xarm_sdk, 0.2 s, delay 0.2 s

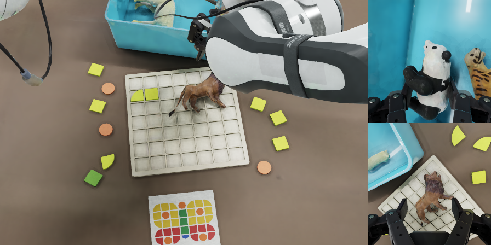R 511 -21 83, 9 17 -98, -52 -83 -19, 72. L 831 98 41, 47 -18 -87, -88 -10 -46, 49. Camera -2 1 860, 46 3 -89, 7 -100 0
right.set_servo_cartesian([511.4, -21.1, 83.2, -169.0, 0.8, -31.9])
right.set_gripper_position(699)
left.set_servo_cartesian([831.1, 97.9, 41.0, -152.2, -11.7, -89.7])
left.set_gripper_position(472)

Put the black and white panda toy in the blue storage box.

right.set_servo_cartesian([511.1, -21.8, 72.1, -172.3, -1.3, -32.2])
left.set_servo_cartesian([829.8, 98.9, 43.8, -152.7, -11.7, -89.6])
left.set_gripper_position(662)
